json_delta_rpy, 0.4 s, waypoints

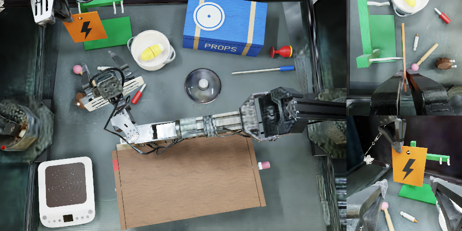R 139 200 206, 89 45 -8, 45 -89 0, 63. L 263 281 202, -7 -35 -93, -98 -13 12, 3. Camera -163 12 949, 21 1 -98, -2 -100 -1

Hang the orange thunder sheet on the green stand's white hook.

{"right": {"position": {"x": 0.0, "y": 0.0, "z": 0.1}, "rotation": {"roll": -0.2, "pitch": 0.3, "yaw": 0.0}}, "left": {"position": {"x": 11.8, "y": 2.7, "z": -4.7}, "rotation": {"roll": -0.1, "pitch": -0.2, "yaw": 0.2}, "grip": 0.00}}
